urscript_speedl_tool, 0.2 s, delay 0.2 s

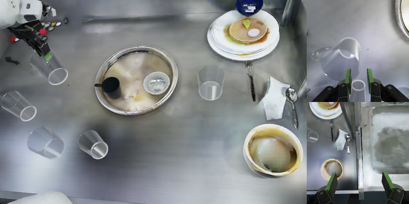R 401 317 297, 6 87 48, 99 0 -12, 87. L -496 545 674, -4 99 13, 79 11 -60, 33. Camera 721, -13 79 59, 99 17 0

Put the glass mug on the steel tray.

speedl(in_tool([0.000, 0.000, 0.000, 0.00, 0.00, 0.00]), a=5) # right
rq_move(0) # right
speedl(in_tool([0.000, 0.000, 0.000, 0.00, 0.00, 0.00]), a=5) # left
rq_move(159) # left
